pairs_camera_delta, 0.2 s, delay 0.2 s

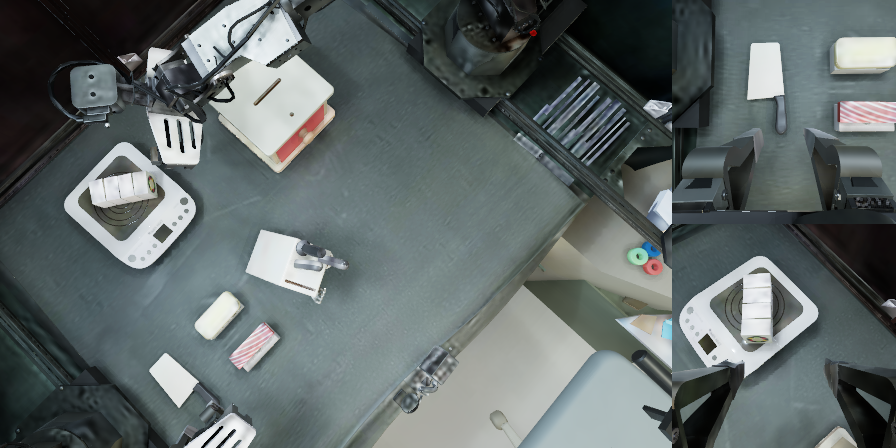R -257 -123 619, -59 22 77, -17 -97 15, 59. L -194 282 626, -22 -9 97, 69 -72 9, 36. Camera 746, 0 -14 -99

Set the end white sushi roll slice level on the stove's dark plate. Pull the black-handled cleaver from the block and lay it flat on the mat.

R: position x=+13 y=-6 z=-13 rotation rx=-0.4 ry=-1.9 rz=-0.2 grip=+1 | L: position x=+0 y=+0 z=+0 rotation rx=+0.0 ry=-0.1 rz=+0.0 grip=+1
